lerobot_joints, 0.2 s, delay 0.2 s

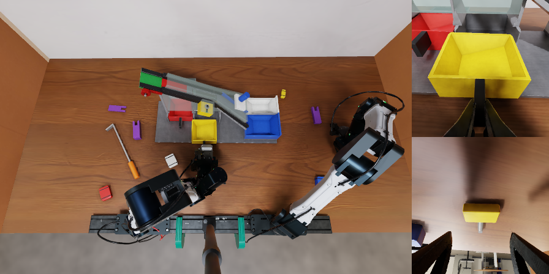R joints -39 137 109 -81 23 -49, 257 -544 46, -48 -13 -87, 24 -97 1, 58. L joints -60 111 28 44 -55 -32, 287 24 45, 93 2 -36, 1 -100 -2, 10. Camera 49 9 891, 32 1 -95, 0 -100 -1
{"right_j1.pos": -39.0, "right_j2.pos": 137.4, "right_j3.pos": 109.5, "right_j4.pos": -80.7, "right_j5.pos": 23.3, "right_j6.pos": -49.2, "right_grip.pos": 61, "left_j1.pos": -60.3, "left_j2.pos": 111.3, "left_j3.pos": 28.2, "left_j4.pos": 44.3, "left_j5.pos": -54.8, "left_j6.pos": -32.2, "left_grip.pos": 10}

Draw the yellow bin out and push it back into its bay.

{"right_j1.pos": -39.0, "right_j2.pos": 137.4, "right_j3.pos": 109.5, "right_j4.pos": -80.7, "right_j5.pos": 23.3, "right_j6.pos": -49.2, "right_grip.pos": 62, "left_j1.pos": -59.9, "left_j2.pos": 112.1, "left_j3.pos": 29.6, "left_j4.pos": 44.5, "left_j5.pos": -53.3, "left_j6.pos": -31.9, "left_grip.pos": 0}
